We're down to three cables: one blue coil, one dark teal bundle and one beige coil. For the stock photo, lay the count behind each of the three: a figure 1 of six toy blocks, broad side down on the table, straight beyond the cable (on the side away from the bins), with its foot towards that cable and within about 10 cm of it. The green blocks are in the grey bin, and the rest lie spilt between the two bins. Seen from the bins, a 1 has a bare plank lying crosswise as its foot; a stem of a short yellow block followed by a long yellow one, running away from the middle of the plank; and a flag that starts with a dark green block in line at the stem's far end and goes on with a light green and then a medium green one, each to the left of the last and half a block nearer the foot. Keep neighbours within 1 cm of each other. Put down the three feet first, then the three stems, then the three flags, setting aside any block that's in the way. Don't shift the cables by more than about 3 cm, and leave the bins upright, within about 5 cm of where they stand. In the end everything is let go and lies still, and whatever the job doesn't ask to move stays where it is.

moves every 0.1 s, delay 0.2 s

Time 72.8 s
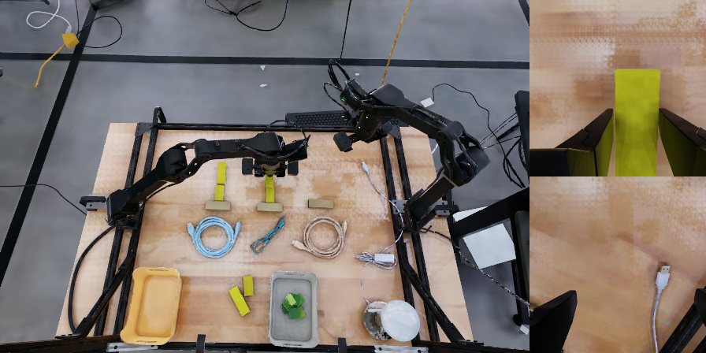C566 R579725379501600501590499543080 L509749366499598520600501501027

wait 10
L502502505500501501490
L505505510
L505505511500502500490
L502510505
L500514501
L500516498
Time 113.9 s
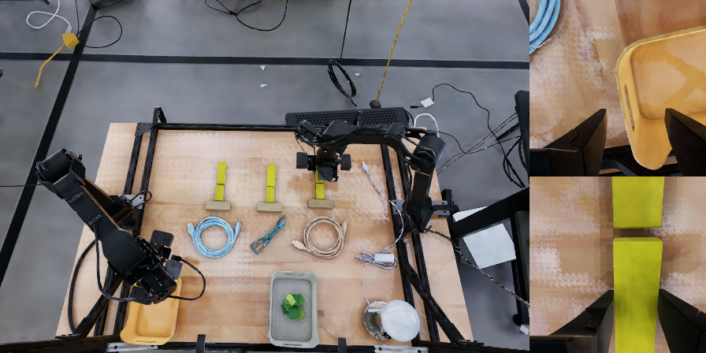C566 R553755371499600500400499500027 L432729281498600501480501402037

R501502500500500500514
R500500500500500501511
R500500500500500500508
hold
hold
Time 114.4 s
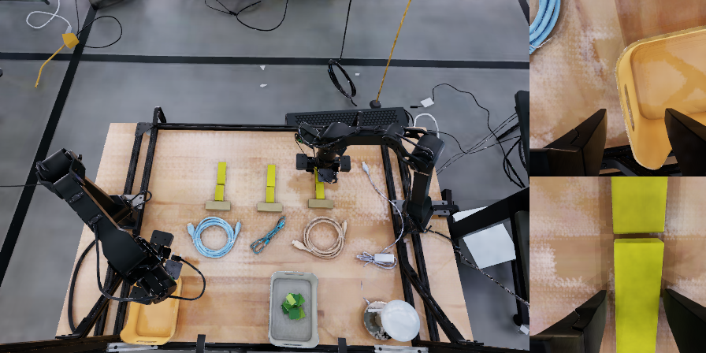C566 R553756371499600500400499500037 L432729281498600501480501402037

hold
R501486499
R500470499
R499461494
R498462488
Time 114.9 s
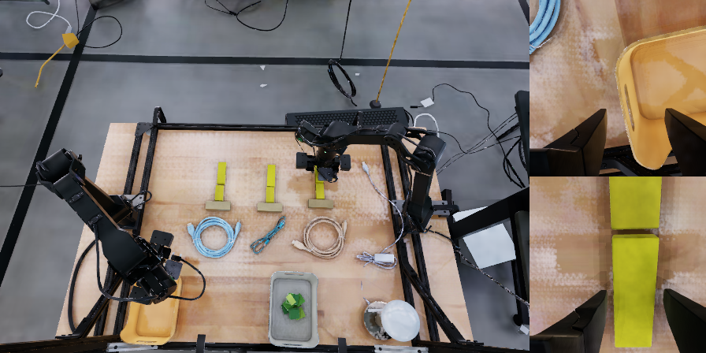C566 R553750371499600501400499500037 L432729281498600501480501402037

R499478492
R500493497
hold
hold
hold
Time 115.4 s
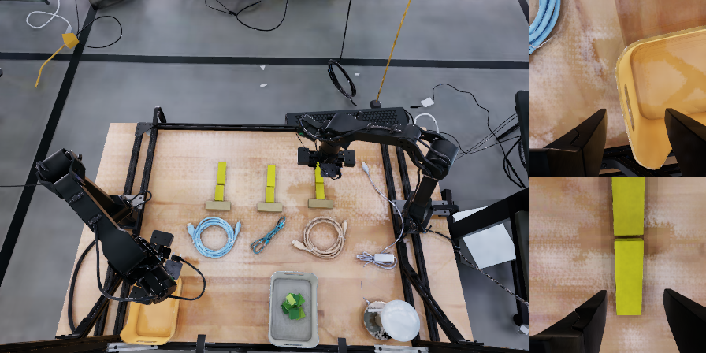C566 R553741368499600501400499501037 L432729281498600501480501402037

hold
R499500499
R496500497501501501500
R493500495501503503500
R489501492502504505500
R486502488502505505500
R482501485502506507500
R481501482502508508500
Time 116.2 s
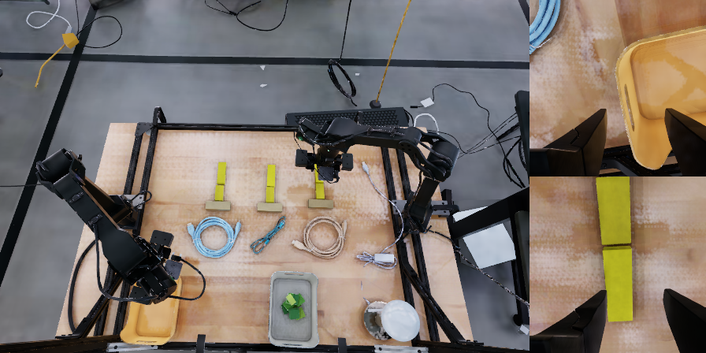C566 R548741364493600504400493506037 L432729281498600501480501402037

R480501479502509509500
R478501475501509511500
R477500472500510512500
R476498468498510513500
R476497464496510514500
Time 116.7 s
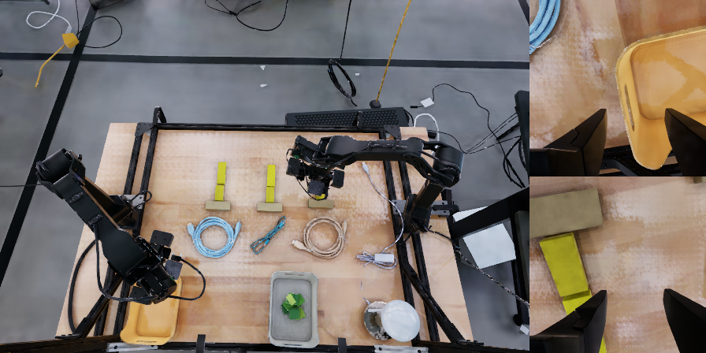C566 R538742353478597508404477519037 L432729281498600501480501402037

R478496462495510515500
R480496458493510516500
R483494455491511516500
R485492453488510515500
R489492451486509515500
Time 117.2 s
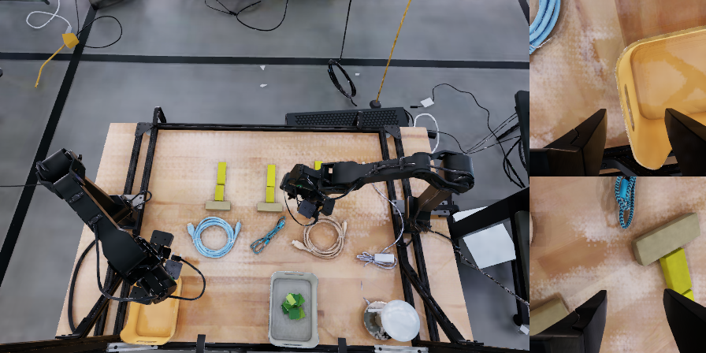C566 R526740331452588504420455540037 L432729281498600501480501402037

R492490451484509514500
R495489450483508513500
R498488450481506512500
R502488451480505511500
R507487452479505510500
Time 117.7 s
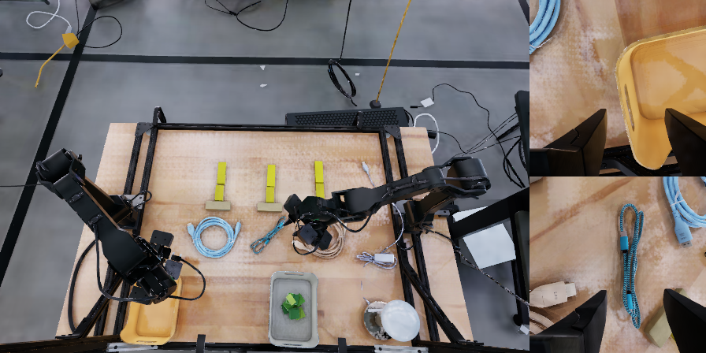C566 R523735309435575491437452561037 L432729281498600501480501402037

R510487455479504508500
R512487457479502506500
R513487461479502505500
R514488464480501504500
R515488468481500503500
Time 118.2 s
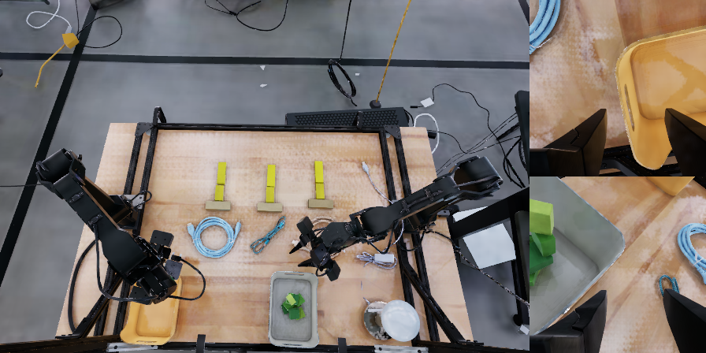C566 R527729286424558472447469579037 L432729281498600501480501402037

R515488472482500502500
R514490476485500501500
R512491481487499500500
R511493485490499500500
R508496490493500500500
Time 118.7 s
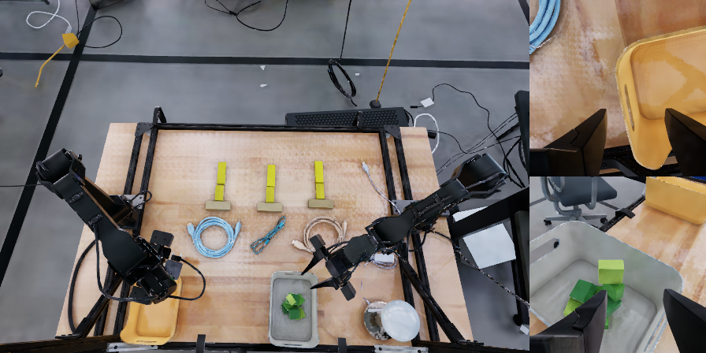C566 R534723272422545457448490585037 L432729281498600501480501402037

R505497493495499500500
R501498498
hold
hold
hold
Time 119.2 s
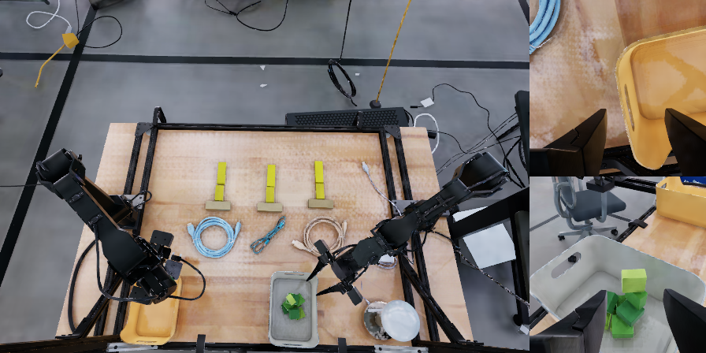C566 R536722269422542453447497585037 L432729281498600501480501402037

hold
R496504498
R491507497
R489509495500498500500
R489509495
R490508495
R490507495500498500500
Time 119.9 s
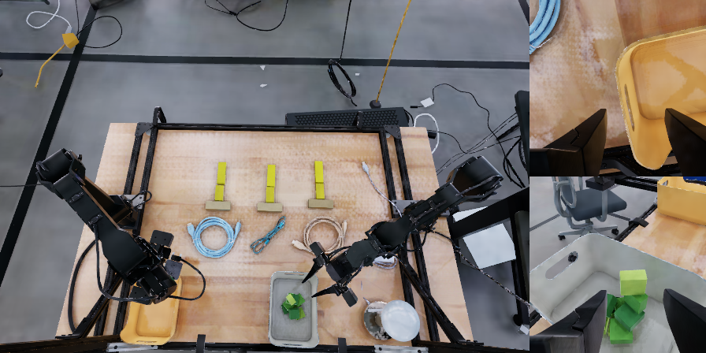C566 R533726268423542452446497584037 L432729281498600501480501402037

R489507495
R489509495500498500500
R490509494
R490508496501499501500
R491508495
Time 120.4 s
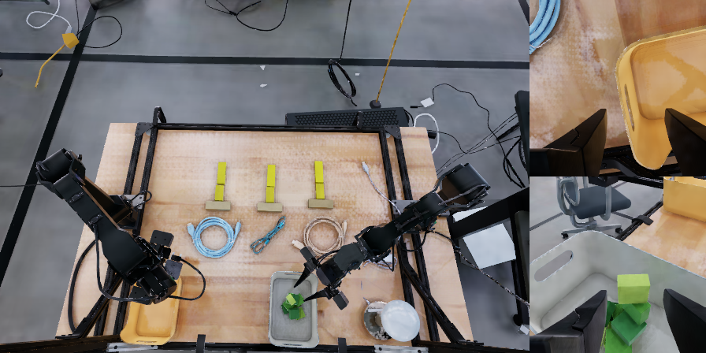C566 R527730266424543450444497583037 L432729281498600501480501402037

R491509494
R494505496
R496505496
R494506496
R494507496
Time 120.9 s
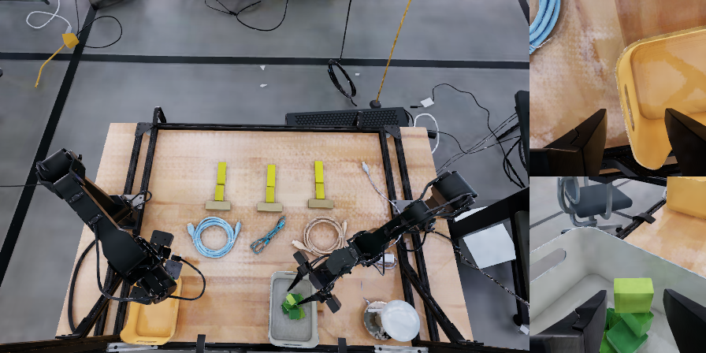C566 R524734263425543450443496582037 L432729281498600501480501402037

R496505497
R498502498499500500477
R499500499499500500477
R499500500500500500485
R499500500500500500488
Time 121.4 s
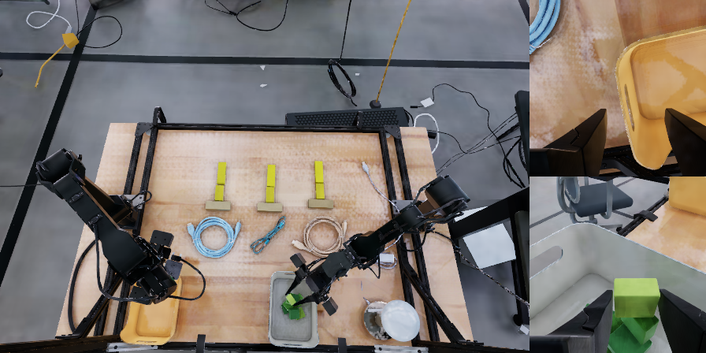C566 R523736263425542450443496582027 L432729281498600501480501402037

R499499500500500500488
R500500499500500500488
R500485500
R501469500
R498462506
R495462512
R496476509
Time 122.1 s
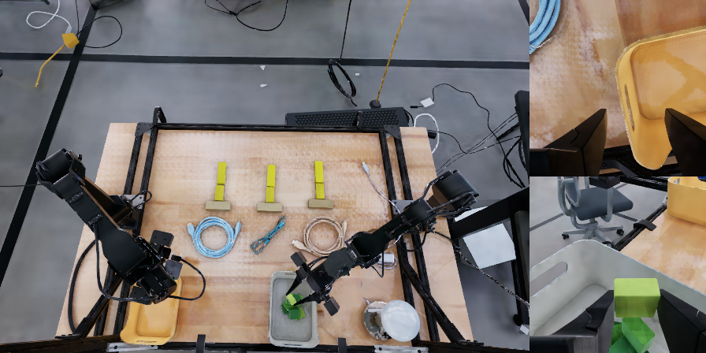C566 R522726263425542450443497582027 L432729281498600501480501402037

R500492503
hold
hold
hold
hold
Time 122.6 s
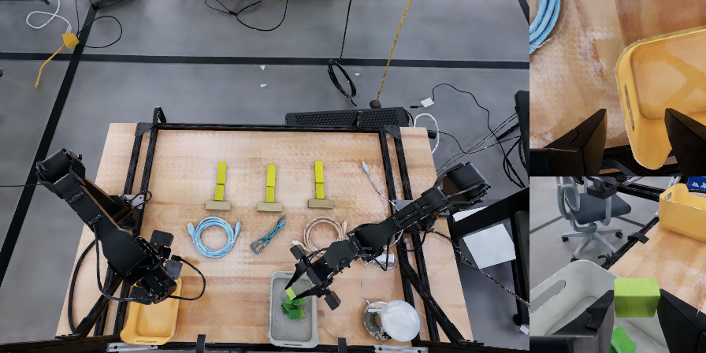C566 R521721265425542450443497582027 L432729281498600501480501402037

R498500500501500500490
R492502504504500500490
R485505508509501500490
R478508513513502500490
R471510518517502499490
R467512525520502498490
R465513530523501497490
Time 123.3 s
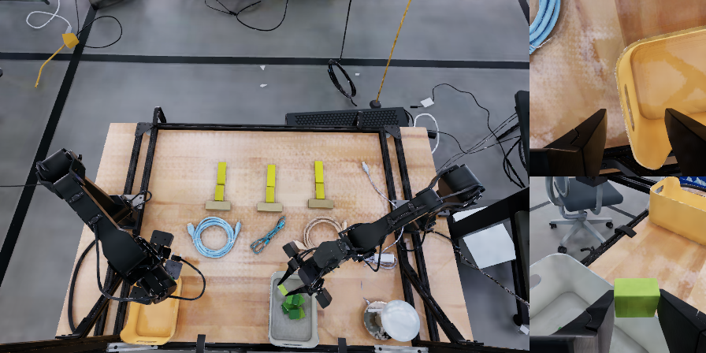C566 R512724271424552460444481581027 L432729281498600501480501402037

R464516535526500496490
R464516540527499494490
R466518546528498491490
R470518550529496489490
R474519555529494487490
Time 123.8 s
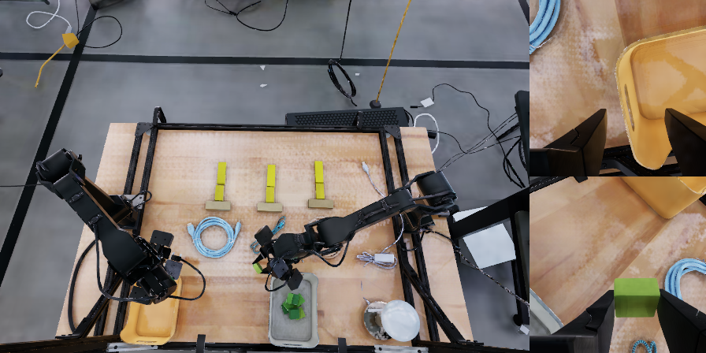C566 R495732291432573487438454564027 L432729281498600501480501402037

R479518557527493485490
R485517559525492483490
R491516558524490482490
R496514557521489481490
R501513554518489481490
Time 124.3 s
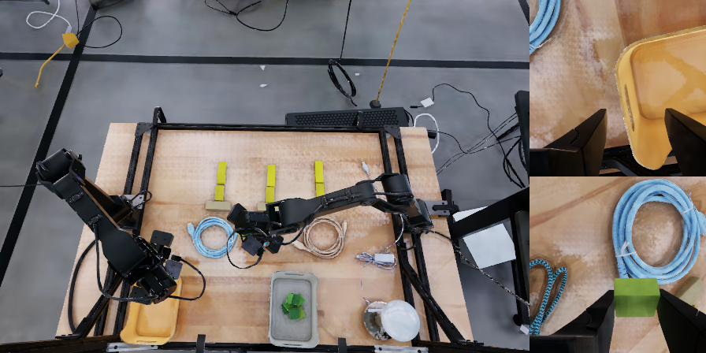C566 R487741320456588514417453531027 L432729281498600501480501402037

R505511550515490481490
R508510546513490481490
R510508541511490483490
R510506535508491485490
R509505527506493488490
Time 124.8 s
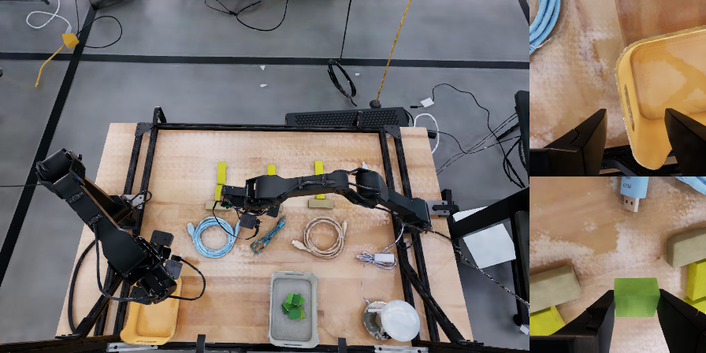C566 R491746343481594529403478507027 L432729281498600501480501402037

R508503519504495491490
R505503511502497494490
R502501505501499497490
hold
hold
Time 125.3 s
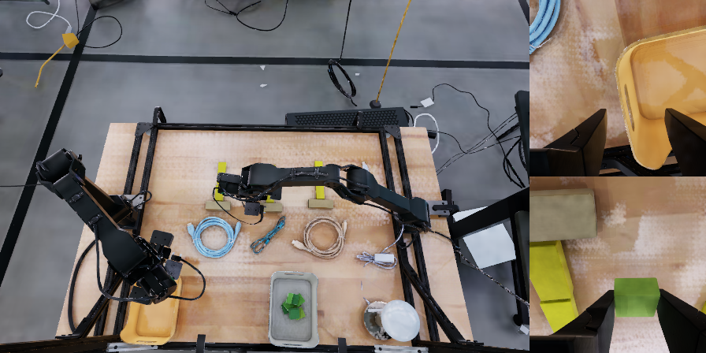C566 R493747350490594533401489500027 L432729281498600501480501402037

hold
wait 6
R499506501
R500512503
R500516502500501500490
R500515502
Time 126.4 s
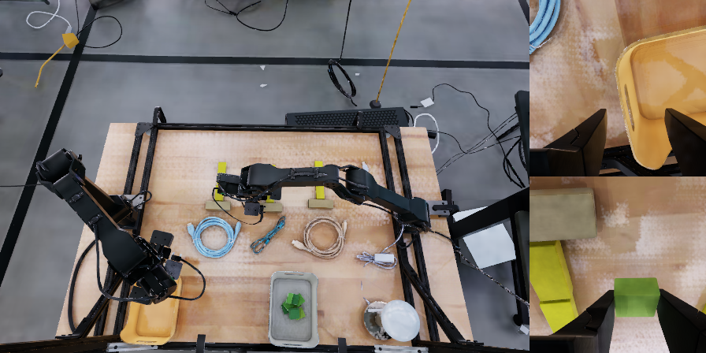C566 R493749350490594533401489500026 L432729281498600501480501402037

R500512502
R501509501
R500506500
R500504500
R500503500
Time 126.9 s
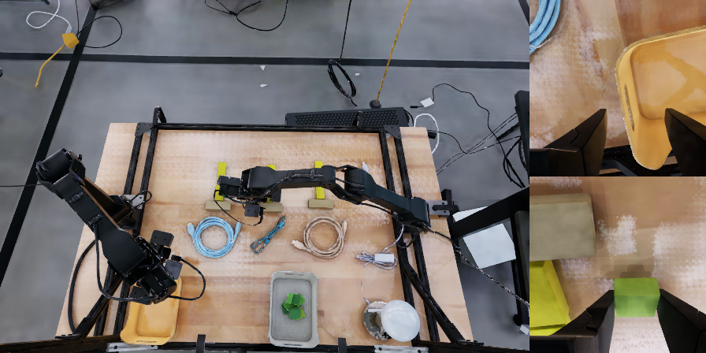C566 R493755351490594533401489501026 L432729281498600501480501402037

R500501500500500500514
R500501500500500500511
R500500500500500500508
hold
hold
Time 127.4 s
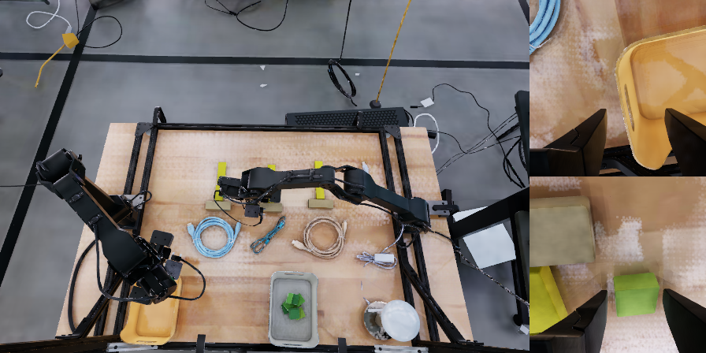C566 R493755351490594533401489501036 L432729281498600501480501402037

hold
R501485500
R501470500
R503461495
R506461489500500501500
R504477491
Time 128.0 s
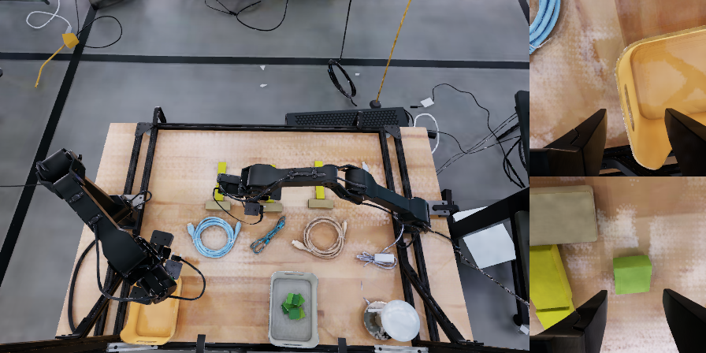C566 R494744350490594533401489501036 L432729281498600501480501402037

R501492498
hold
hold
hold
hold
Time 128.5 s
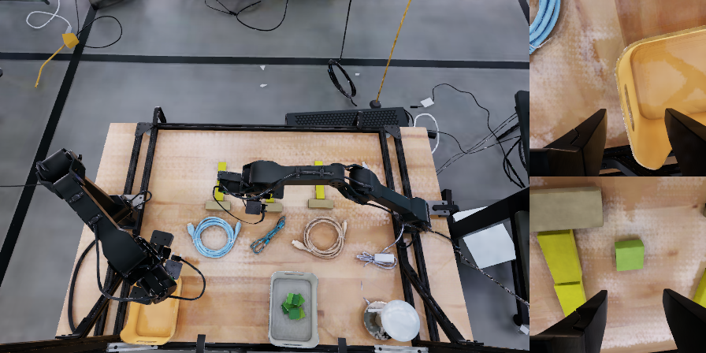C566 R495740349489594533401489501036 L432729281498600501480501402037

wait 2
R500499494500498500500
R499496479502493501500
R499493456504485500500
R501491435506478500500
R507489420508472501500
R517489410510468502500
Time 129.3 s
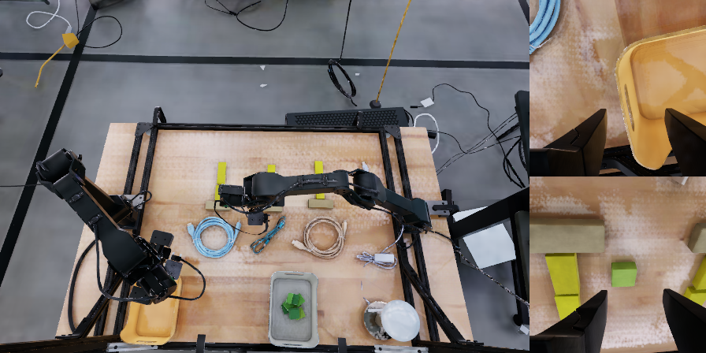C566 R494738333483592535402489482036 L432729281498600501480501402037

R526487405510465503500
R537488405511464503500
R546489411511464504500
R552491421511466504500
R555493432509468504500
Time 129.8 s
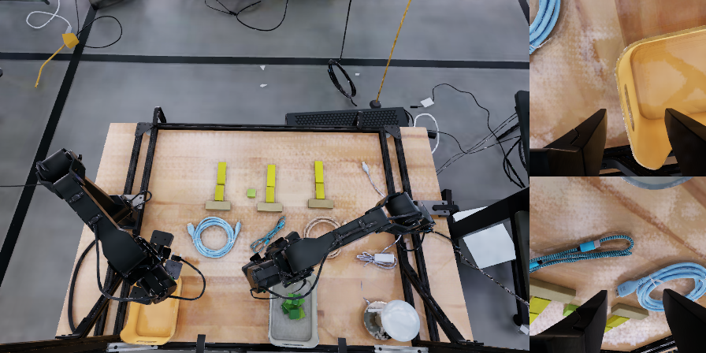C566 R508732287457584533430493429036 L432729281498600501480501402037

R553494445508472505500
R547496459507476504500
R537498472506482503500
R522499486503490502500
R508499495501496501500
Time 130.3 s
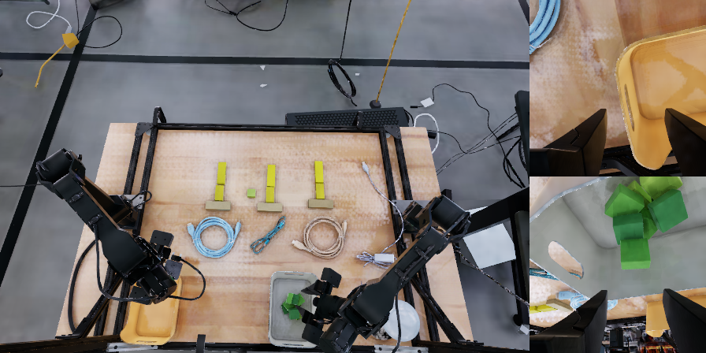C566 R531728261440577519471501404036 L432729281498600501480501402037

hold
hold
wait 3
R497505502500501500500
R492508504
R490511505500502500500
